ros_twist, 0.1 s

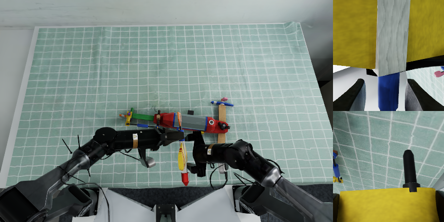R 145 -69 155, 17 57 -80, -96 -8 -26, 77. L 186 -42 233, 14 -95 -27, 23 30 -93, 33. Camera 6 0 928, 36 -1 -93, -2 -100 0

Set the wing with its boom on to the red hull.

right_twist: {linear: {x: 0.070, y: -0.038, z: 0.015}, angular: {x: 0.10, y: 0.07, z: -0.40}}
right_gripper: {position: 0.065}
left_twist: {linear: {x: 0.001, y: 0.061, z: 0.011}, angular: {x: 0.01, y: 0.02, z: 0.00}}
left_gripper: {position: 0.033}
